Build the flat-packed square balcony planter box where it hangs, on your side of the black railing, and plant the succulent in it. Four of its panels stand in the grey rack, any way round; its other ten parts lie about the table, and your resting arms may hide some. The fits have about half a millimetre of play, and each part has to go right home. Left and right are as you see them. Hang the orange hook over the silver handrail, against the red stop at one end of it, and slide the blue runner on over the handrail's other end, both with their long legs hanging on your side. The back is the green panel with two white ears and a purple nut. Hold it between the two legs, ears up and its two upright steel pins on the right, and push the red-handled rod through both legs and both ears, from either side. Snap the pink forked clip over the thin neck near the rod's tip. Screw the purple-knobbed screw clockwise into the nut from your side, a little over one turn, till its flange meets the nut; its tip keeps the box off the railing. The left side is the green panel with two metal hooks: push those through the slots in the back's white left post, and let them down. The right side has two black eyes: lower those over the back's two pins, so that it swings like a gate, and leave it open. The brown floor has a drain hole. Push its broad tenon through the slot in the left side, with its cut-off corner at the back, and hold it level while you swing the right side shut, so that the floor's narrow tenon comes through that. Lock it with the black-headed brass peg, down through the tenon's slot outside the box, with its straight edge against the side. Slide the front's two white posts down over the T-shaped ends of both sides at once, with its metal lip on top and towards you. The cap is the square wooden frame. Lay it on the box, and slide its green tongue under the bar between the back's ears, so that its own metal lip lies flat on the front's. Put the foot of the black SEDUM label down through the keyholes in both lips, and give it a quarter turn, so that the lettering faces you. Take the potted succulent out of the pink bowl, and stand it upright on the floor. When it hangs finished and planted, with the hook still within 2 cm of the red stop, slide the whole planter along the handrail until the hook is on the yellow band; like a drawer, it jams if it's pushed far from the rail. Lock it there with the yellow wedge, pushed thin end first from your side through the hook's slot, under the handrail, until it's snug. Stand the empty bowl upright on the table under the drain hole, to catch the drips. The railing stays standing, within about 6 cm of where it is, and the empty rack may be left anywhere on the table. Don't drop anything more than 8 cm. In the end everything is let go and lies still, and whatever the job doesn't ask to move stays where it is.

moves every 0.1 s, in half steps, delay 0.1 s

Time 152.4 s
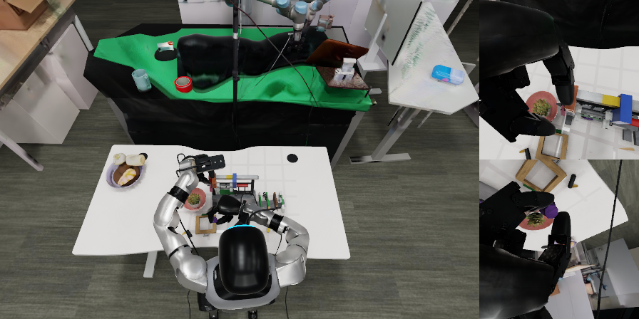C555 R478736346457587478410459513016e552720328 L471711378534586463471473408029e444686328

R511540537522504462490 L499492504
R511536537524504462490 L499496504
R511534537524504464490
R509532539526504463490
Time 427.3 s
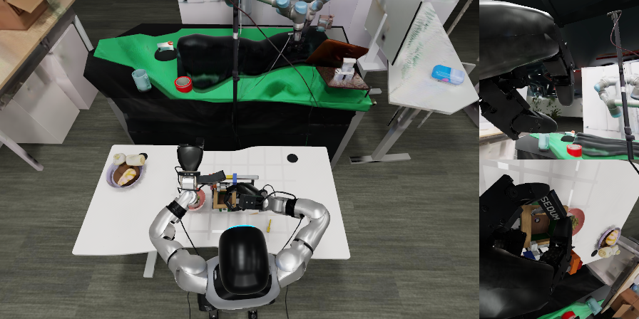C555 R491722359432561459437481576035e563691334 L462684396502555583469579448024e439698322

R455488508483516516490 L471464500497472468500
R480486511494510510490 L475470500495474468500
R493486506 L482476494490476467500
R492486502 L488480491488478468500
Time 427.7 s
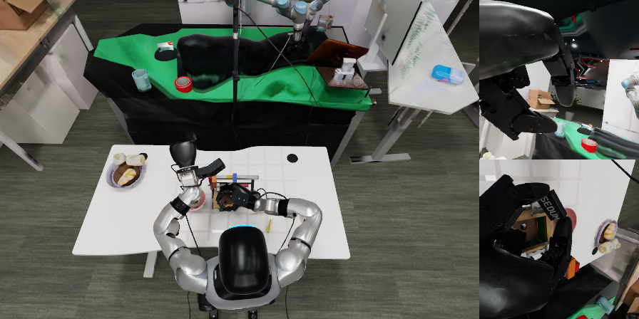C555 R485722360424552460446485583035e558694336 L458680396500559581495581441024e442697325

R492488500 L496484482485480469500
R493488497 L507486478483484469500
R496492499 L525488474479494470500
R496496499 L540494470477504470500
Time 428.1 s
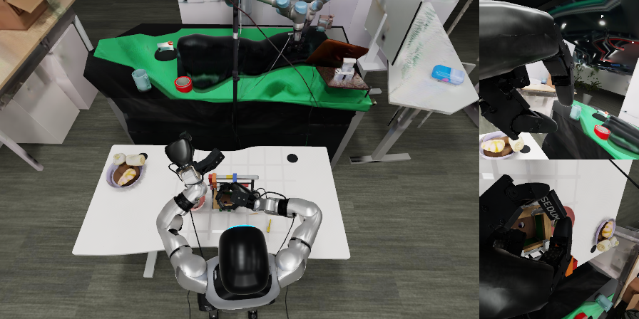C555 R484721360423551461447484583035e558694336 L457678393504568574519572433024e445692328

R498498499 L554492469482516473500
L565488469486524476500
L562490465489530478500
L557490462489534478500
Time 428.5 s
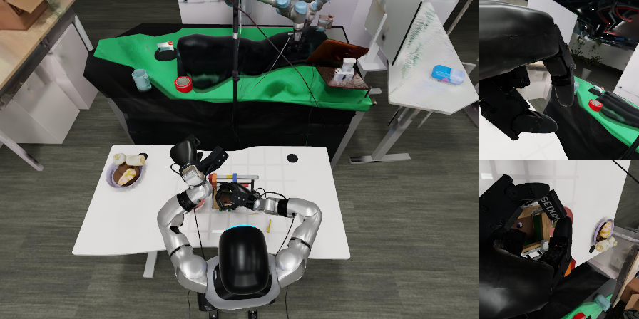C555 R484721360423550461447483583034e558694336 L467678387526575561524557421024e446688329

L550490470498538482500
L542492478505538487500
L538490485514540491500
L536486488521540493500e503554495
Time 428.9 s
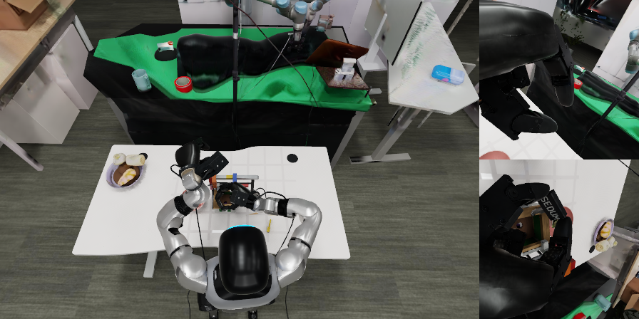C555 R484721360423550461447483583034e558694336 L473679383548572551512553416024e445693328

L528490487524540498500e500560492
L519492485530538503500
L514498480529538512500
L519506477528540516500
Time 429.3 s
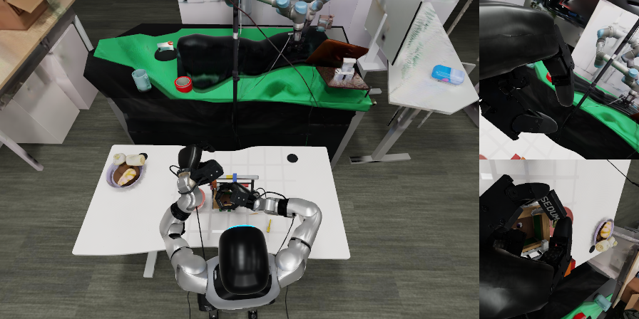C555 R484721360423550461447483583034e558694336 L476680382559566547496560420024e444702326

L518520473525538521500
L516528470524538523500
L514538464518538527500
L513544460517538527500
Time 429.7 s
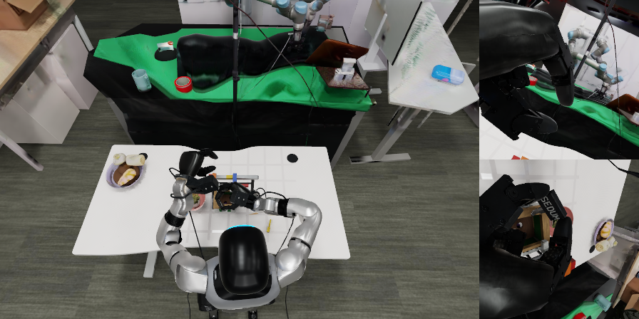C555 R484721360423550461447483583034e558694336 L477686378562567541473567431024e440708319

L511554458511536530500
L509560457509536531500
L506562454505534532500
L505566452503534530500
